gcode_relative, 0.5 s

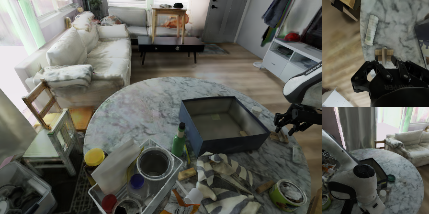R 356 -377 50, -3 -1 -100, 85 52 -2, 53. Camera 373 423 585, 56 -54 -63, -65 -75 5

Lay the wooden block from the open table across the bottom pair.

G91 G1 X-1.2 Y0.9 Z-3.7 A-0.1 B-0.2 C0.2 S52.0
